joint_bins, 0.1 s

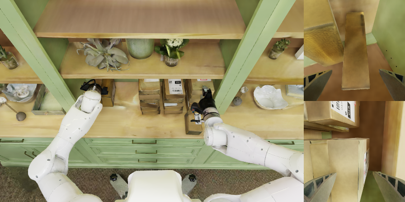R joints 40 -24 -63 -123 28 41 -24, 582 -268 266, 96 1 -27, 27 1 96, 60. L joints -148 42 147 -80 114 -47 -29, 700 340 180, 79 18 -58, 4 94 35, 75. Camera -3 3 1085, 54 0 -84, -1 -100 -1

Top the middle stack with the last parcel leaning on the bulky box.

130 130 126 125 126 129 128 178 128 128 128 128 128 128 128 224
